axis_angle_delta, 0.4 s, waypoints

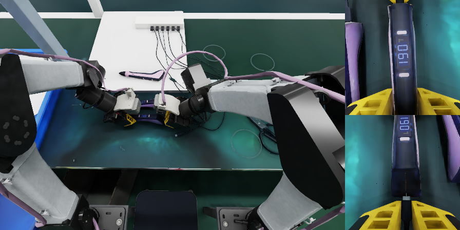R 308 19 24, 3 63 -78, 100 -6 -2, 10. L 316 142 25, -7 -63 -78, -100 9 2, 23. Camera 53 -3 563, 45 1 -89, 1 -100 0

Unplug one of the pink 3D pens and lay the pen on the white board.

right position: 0.5 -2.8 0.1; rotation: -0.82 0.20 -0.54 7.4; gripper: 0.0
left position: 0.9 2.5 1.0; rotation: 0.97 -0.08 0.25 5.6; gripper: 0.0
